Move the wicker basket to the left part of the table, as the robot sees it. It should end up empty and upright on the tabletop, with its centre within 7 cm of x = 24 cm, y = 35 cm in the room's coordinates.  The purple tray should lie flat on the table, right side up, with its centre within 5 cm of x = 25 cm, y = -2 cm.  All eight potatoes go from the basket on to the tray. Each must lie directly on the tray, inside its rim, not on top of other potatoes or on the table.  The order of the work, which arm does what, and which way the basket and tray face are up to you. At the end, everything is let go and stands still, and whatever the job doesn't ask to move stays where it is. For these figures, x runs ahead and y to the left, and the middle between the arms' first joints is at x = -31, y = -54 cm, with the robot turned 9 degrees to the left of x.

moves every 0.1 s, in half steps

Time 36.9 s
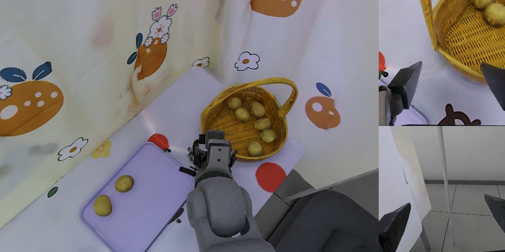C566 R624643379415528545547501588089e744652279 L513666311504576564600501493069e527571182

L543500527503510501500
L537504529503510501500
L547510540502512499500
L558512551502516499500
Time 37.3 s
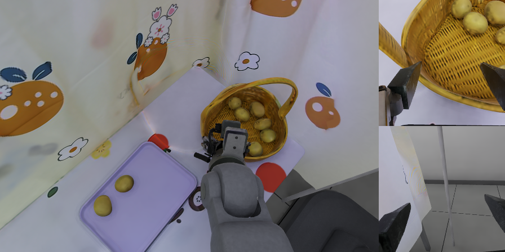C566 R624643379415528545547501588089e744652279 L523667318510575565599501484069e525570189

L532506532503510501500
L526512532503508501500
L532520542503508501500
L539524548500510500500e489526549
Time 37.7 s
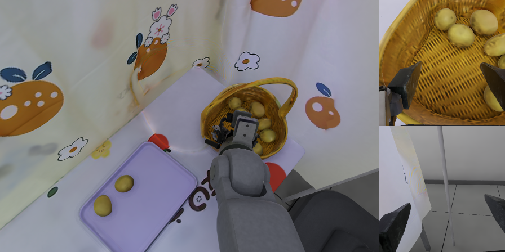C566 R624643379415528545547501588089e744652279 L531670326514575565597502477069e524572197

L525518535500508500500e491526533
L516516530
L512518526
L513516523
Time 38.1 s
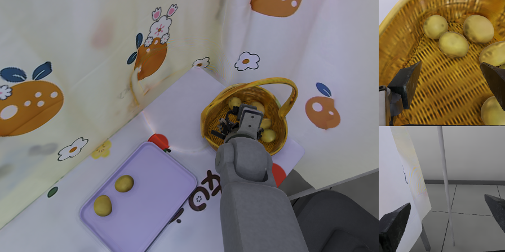C566 R624643379415528545547501588089e744652279 L535674331516575565597502474069e523575203

L508512518
L507510515
L504508514
L503508512
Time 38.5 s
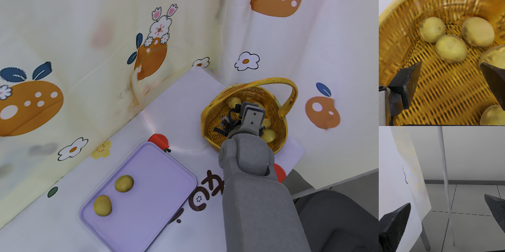C566 R624643379415528545547501588089e744652279 L537676334516575565597502474069e522576206

L504508514502500499500
L504508514
L500506509
L498502505
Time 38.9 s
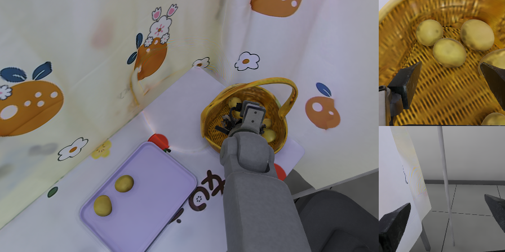C566 R624643379415528545547501588089e744652279 L538677336517574565596501473069e522577208

L497500503
L497500503
hold
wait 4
L503516512502504499495
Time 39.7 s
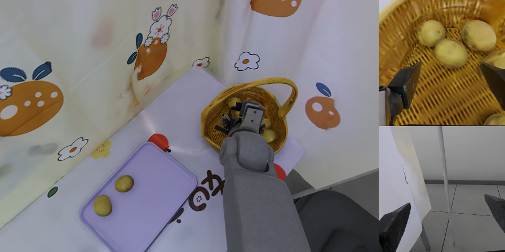C566 R624643379415528545547501588089e744652279 L538677337517574565596501473069e522578209

L507532525502508499495
L510544531502508499500
L506546532502506499500
L504538524
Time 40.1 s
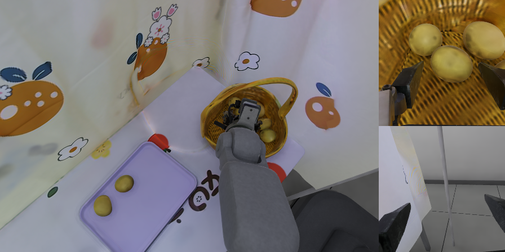C566 R624643379415528545547501588089e744652279 L540685343521573566595501469065e522582216

L503528521
L501514513500500500471e500520509
L501508506500500500471e498516501
L498502501499500498479
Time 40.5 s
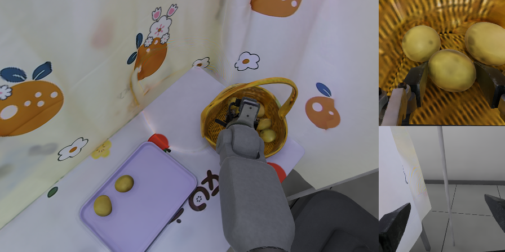C566 R624643379415528545547501588089e744652279 L541688345521572566595501468052e522585218

L497502497500500500485
L494482483500500500485
L495462465500500500485
L488434444
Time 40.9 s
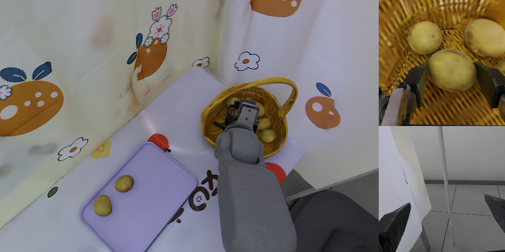C566 R624643379415528545547501588089e744652279 L539683340521572566595501469052e522583213

L488420429
L472422418
L464428415e511486392
L456450428e512502409
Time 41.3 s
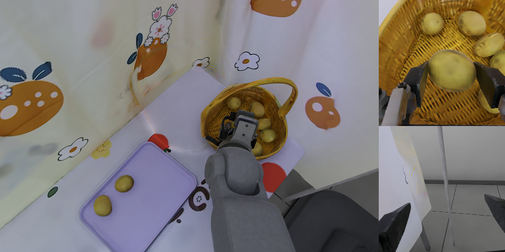C566 R624643379415528545547501588089e744652279 L532670324521573565595501468052e523577194

L458462446
L459470453
L467480466
L459490468500496500490
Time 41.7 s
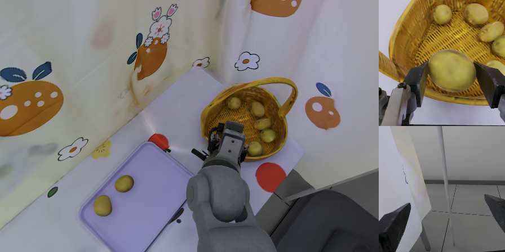C566 R624643379415528545547501588089e744652279 L525665316522572566595500468052e525577184

L452492462500496500490
L436490454501492502490e511516456
L455492468e508516468
L456498471500494500490
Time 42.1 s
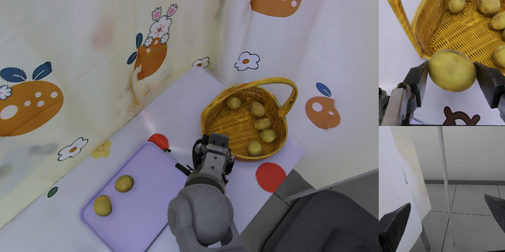C566 R624643379415528545547501588089e744652279 L515664308518573566596501472052e527579177

L448504468499494498490
L432504461500492500490
L449504470500494500490
L453508473500492500490e504518485
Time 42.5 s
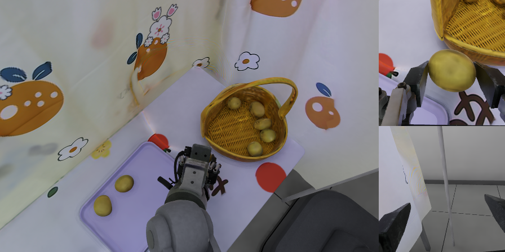C566 R624643379415528545547501588089e744652279 L505664302516573567597501476052e528580174

L445512470500492500490e504522485
L433516462499490498490
L451510474500492500490
L452512476500492500490
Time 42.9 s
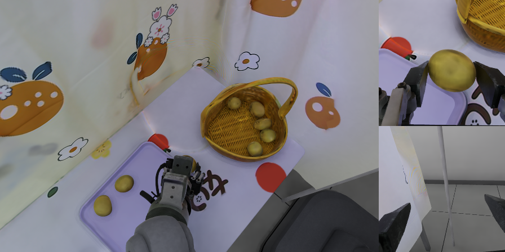C566 R624643379415528545547501588089e744652279 L494667297512573568598501481052e528583172

L446518472500492500490
L432522465500490500490
L453516473500494500490
L455518472500494500490
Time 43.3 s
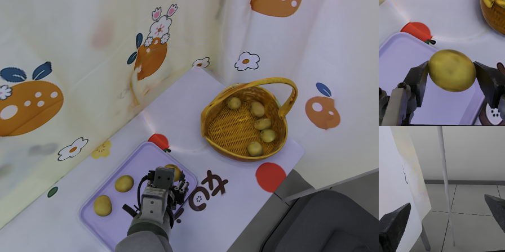C566 R624643379415528545547501588089e744652279 L484670291508572569599501486052e528584173

L447522471500492500490e498522501
L436528465499490498490e497526503
L454518477499494498490
L453518473500494500490
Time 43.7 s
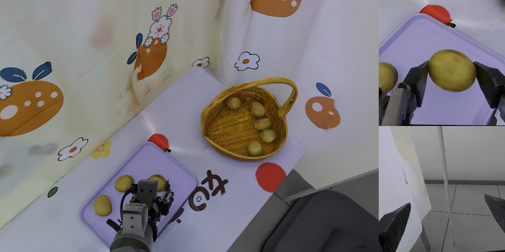C566 R624643379415528545547501588089e744652279 L474675286505573569600501491052e527588173

L451522474500494500490
L439532462500492500490
L455522472
L458524471
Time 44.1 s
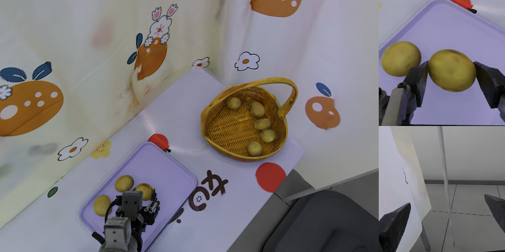C566 R624643379415528545547501588089e744652279 L464679280503572569600501495052e526590176

L453528469500498500490
L445534461
L453532460
L462530464e497532517
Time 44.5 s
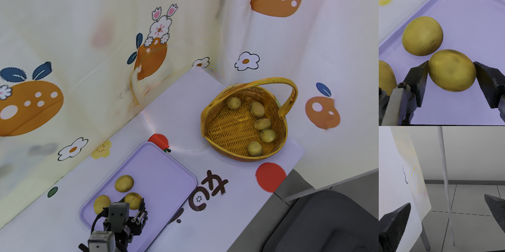C566 R624643379415528545547501588089e744652279 L456685274502572569600501495052e525594181

L475526474e499528512
L484520485
L496510495500500500515
L500504500499500498515
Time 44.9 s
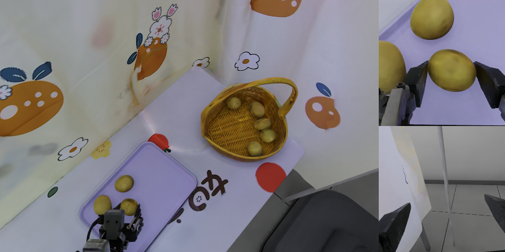C566 R624643379415528545547501588089e744652279 L453689271502572569600501496057e525597182

L500502500499500498512
L502500499
L502484495
L502470490
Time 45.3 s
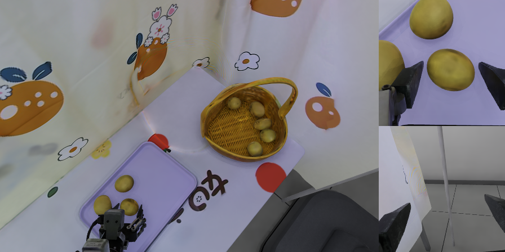C566 R624643379415528545547501588089e744652279 L453687271502573569600500496065e525596182

L500448485
L501438482
L500458491
L502484499
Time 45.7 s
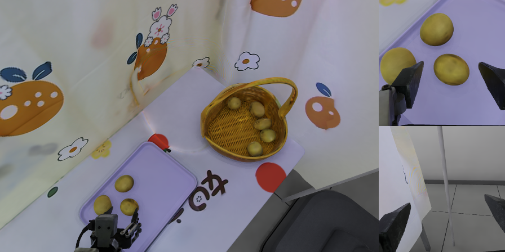C566 R624643379415528545547501588089e744652279 L452678268502572569600501497065e526593177

L505500502
L504502500
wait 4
L517492512
L531484525
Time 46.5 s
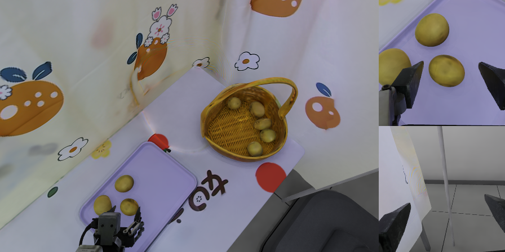C566 R624643379415528545547501588089e744652279 L455678269502573569600500497065e526592176

L549482541
L556486547502498499500
L558488546
L561488547504496498500
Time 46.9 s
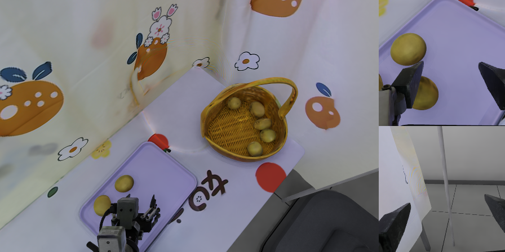C566 R624643379415528545547501588089e744652279 L465676277501573569600500499065e528591171

L561488547505490496500
L567490547504490494500e515514469
L548490533503494497500e509514481
L548490533505492496500
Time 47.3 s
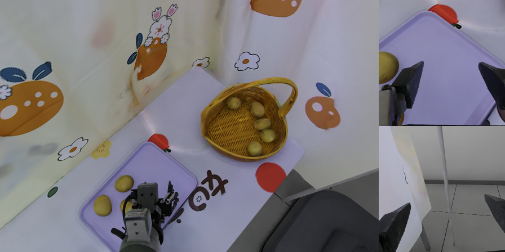C566 R624643379415528545547501588089e744652279 L475674285498571570600497506065e530592167

L551492534504486494500
L568492544504488494500
L549494531503494497500
L548494529503494497500
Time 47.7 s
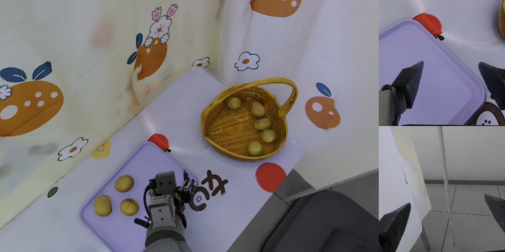C566 R624643379415528545547501588089e744652279 L484673292494570571599494514065e532592164

L549492531502486495500
L569490541504486494500
L549492531505492496500
L547492527502492495500
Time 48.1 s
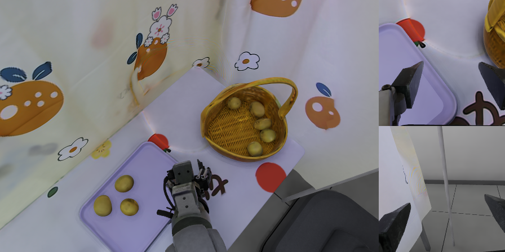C566 R624643379415528545547501588089e744652279 L494672298490569572597489523065e532593164

L546490534502486495500
L566484545504488494500
L549492531503494497500
L545490532503494497500
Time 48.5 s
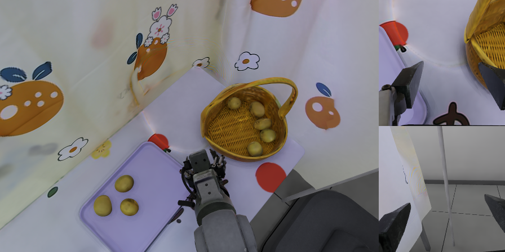C566 R624643379415528545547501588089e744652279 L503670304486568572594486531065e531593166

L547490540503488497500
L565486552504490494500
L548490533503496497500
L537492534502498499500
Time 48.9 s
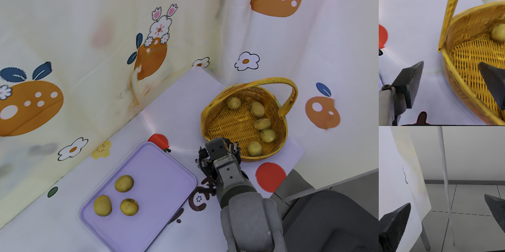C566 R624643379415528545547501588089e744652279 L512668312484567572591483537065e529595171

L539494544
L559490557501498497500
L538492536e490516531
L533498538e490520535
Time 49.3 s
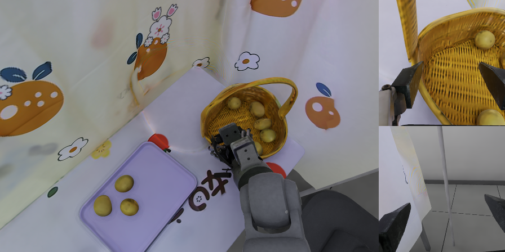C566 R624643379415528545547501588089e744652279 L520667321483567572591482538065e526596179

L531506550
L544506564
L524502539
L517510538
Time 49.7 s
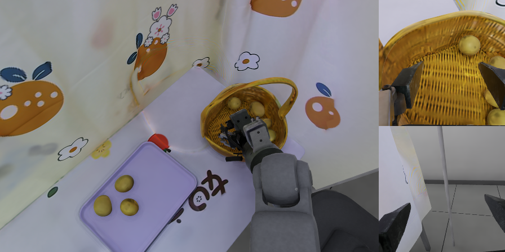C566 R624643379415528545547501588089e744652279 L527668330483567572591482538065e523599189

L518518549
L529522555
L518518540
L507518530
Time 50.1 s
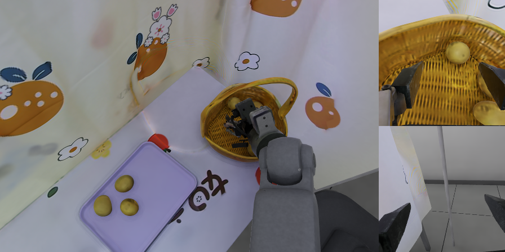C566 R624643379415528545547501588089e744652279 L532671340483567572591482538065e522602199

L505520526e502524528
L505520522e502524523
L504514518
L500510515
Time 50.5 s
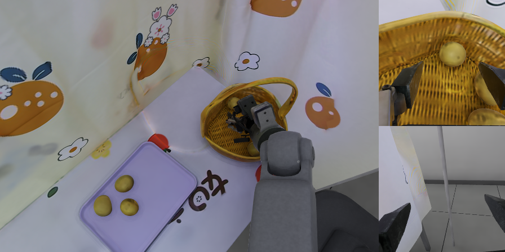C566 R624643379415528545547501588089e744652279 L534674344484567572591482538065e522605203

L498508514
L499508513
L499508513
L501510513
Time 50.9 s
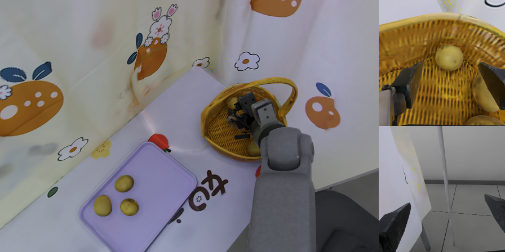C566 R624643379415528545547501588089e744652279 L535675346484567572591482538065e523606206

L499508507
L496506502
L496502500
L496502500
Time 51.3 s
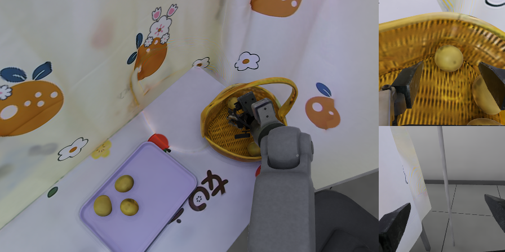C566 R624643379415528545547501588089e744652279 L535676347483567572591482538065e523607207

hold
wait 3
L499520512499498503500
L497540523
L497550528496496502500
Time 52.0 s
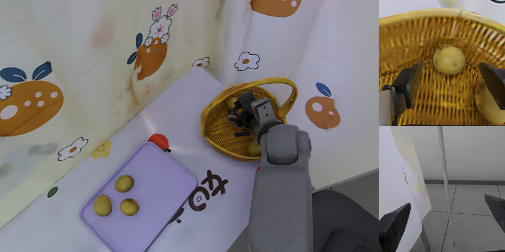C566 R624643379415528545547501588089e744652279 L535681350481567572590483539065e523609211

L489546525
L490534526
L488528523
L491516515500498500463e506518513
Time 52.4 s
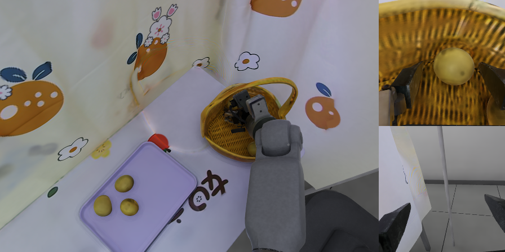C566 R624643379415528545547501588089e744652279 L533687355480568571590484541061e525612217

L496506506500500500463e503514503
L498502501500500500472
L498500501500500500486
L497480484500500500486
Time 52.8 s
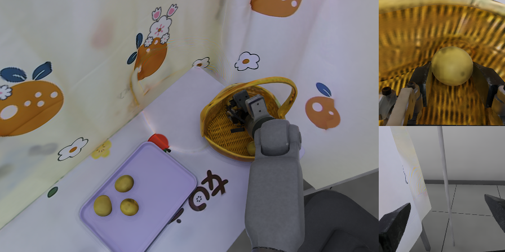C566 R624643379415528545547501588089e744652279 L533688355480568570590484541044e525613216

L496462467500500500486
L489438441
L484426426
L480434428
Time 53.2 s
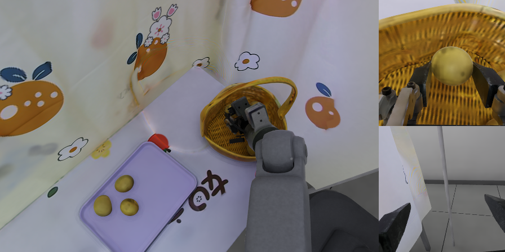C566 R624643379415528545547501588089e744652279 L529678342479568570590484542044e523608204

L482448440e501484425
L485458443e505488430
L487472462
L485476461
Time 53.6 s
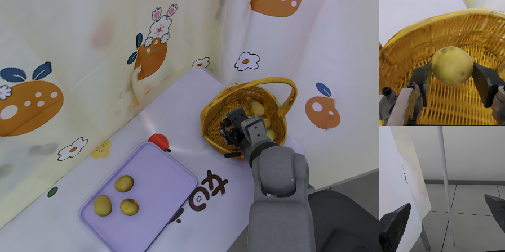C566 R624643379415528545547501588089e744652279 L525672332480568570590484541044e524605190

L479472453
L464468439
L478478462
L478482462
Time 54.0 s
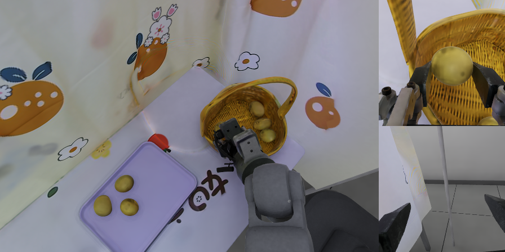C566 R624643379415528545547501588089e744652279 L520668322480568570590484541044e526601180

L473484451
L457482438
L474486461
L472490462
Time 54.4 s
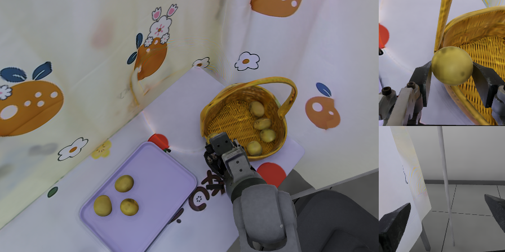C566 R624643379415528545547501588089e744652279 L514666313480568570590484541044e529599170

L465492452
L450494439
L467496460
L465500461
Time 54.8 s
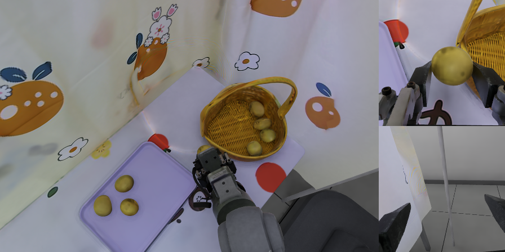C566 R624643379415528545547501588089e744652279 L507665304481568571590484540044e533597162

L459502453
L442506440
L462504460
L463508462
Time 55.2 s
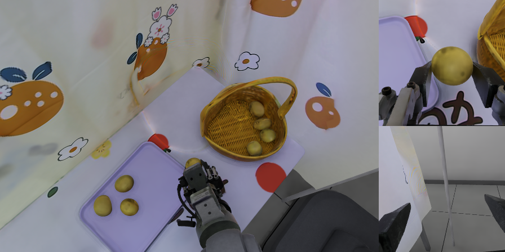C566 R624643379415528545547501588089e744652279 L499666295480568571590484540044e537595156

L458512455
L441518443
L460512461
L461514463
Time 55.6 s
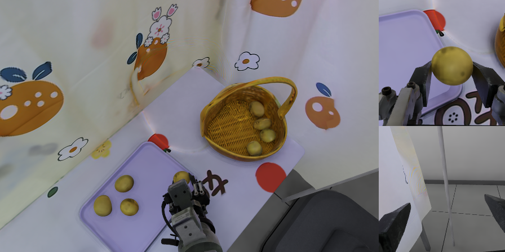C566 R624643379415528545547501588089e744652279 L491668287480568571590484540044e539594152

L457518458
L442524445
L460518459
L461518463
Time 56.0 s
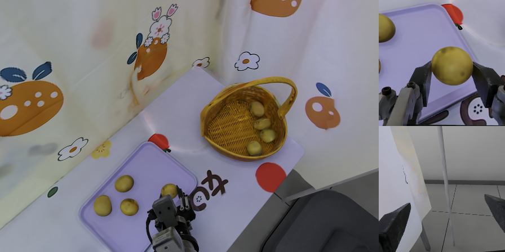C566 R624643379415528545547501588089e744652279 L483672279480568571590484540044e541594151

L457522458
L443528447
L459520462
L461520463
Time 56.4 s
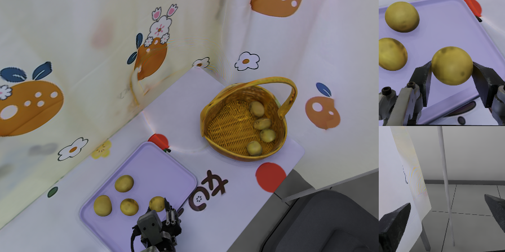C566 R624643379415528545547501588089e744652279 L474676271480568571590484540044e541594151

L458524460
L446532448
L461522463
L462522464
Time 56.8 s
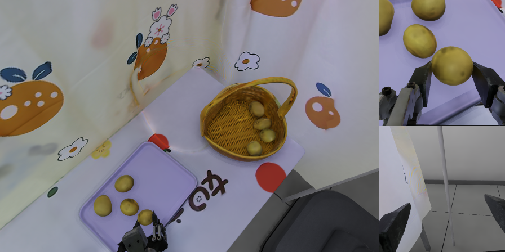C566 R624643379415528545547501588089e744652279 L466681263480568571590484541044e540595151

L460526461
L454530453
L460526455
L466522463
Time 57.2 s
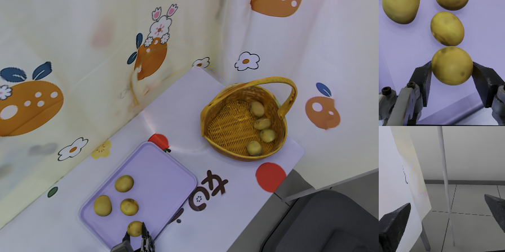C566 R624643379415528545547501588089e744652279 L459686256480568571590484540044e539596153

L477520473
L487520482
L498512495500500500516
L500506500500500500516
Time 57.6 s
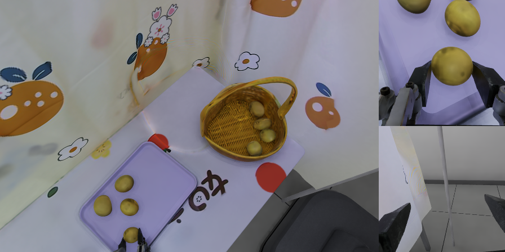C566 R624643379415528545547501588089e744652279 L456689253480568571590484541050e538597154

L500500500500500500513
L500498500500500500505
L500484496
L500470489
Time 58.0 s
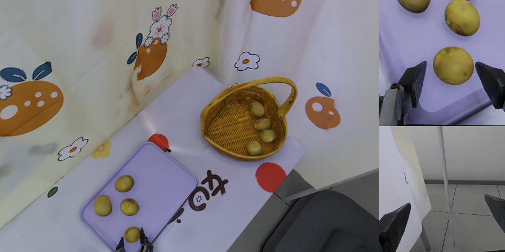C566 R624643379415528545547501588089e744652279 L456688252480568570590484541058e539597154

L499450483
L500436480
L500456491
L501482502
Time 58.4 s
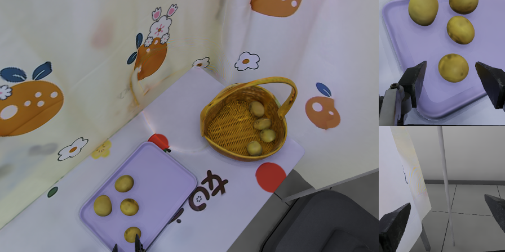C566 R624643379415528545547501588089e744652279 L455679248479568570590485542059e541594150

L504498505
L503498503
L503500503
hold
